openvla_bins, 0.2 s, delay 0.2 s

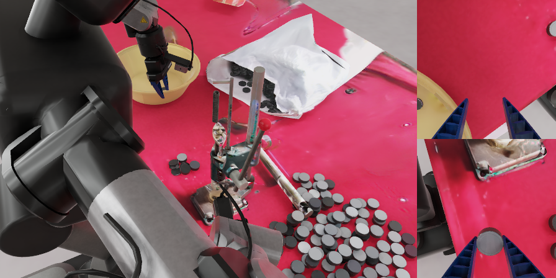R 34 279 849, -11 34 93, 98 -11 15, 33. L -156 -168 1178, 16 73 66, -23 68 -70, 44. Camera 863, 0 -71 -70

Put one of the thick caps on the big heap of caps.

164 143 116 107 134 135 54 135 170 114 116 119 126 112
